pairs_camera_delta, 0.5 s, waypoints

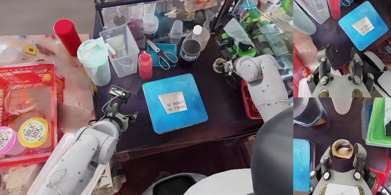R 347 -154 974, -20 -20 96, 93 -34 13, 66. L -71 53 786, 28 -32 91, 93 33 -17, 56. Camera 954, 0 -36 -93

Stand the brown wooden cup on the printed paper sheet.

R: position x=+1 y=+0 z=-1 rotation rx=+0.1 ry=+0.1 rz=+0.0 grip=-21 | L: position x=-26 y=+8 z=-6 rotation rx=+1.7 ry=-0.1 rz=+1.7 grip=+4
